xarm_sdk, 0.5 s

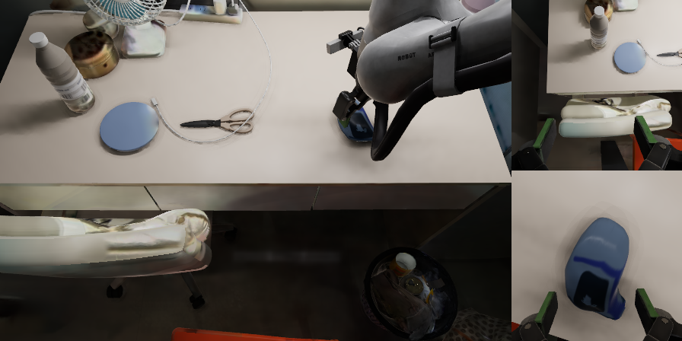R 572 -217 790, -1 -1 -100, 51 -86 0, 90. L 353 452 1144, 50 2 -86, 1 -100 -1, 90. Camera 92 2 1445, 46 2 -89, 1 -100 -1
right.set_servo_cartesian([571.7, -217.1, 790.4, -180.0, 0.7, 30.9])
right.set_gripper_position(842)
left.set_servo_cartesian([353.1, 452.3, 1144.2, -179.1, -30.2, 0.0])
left.set_gripper_position(843)

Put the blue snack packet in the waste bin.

right.set_servo_cartesian([578.8, -214.5, 762.4, -179.8, 0.0, 31.8])
right.set_gripper_position(847)
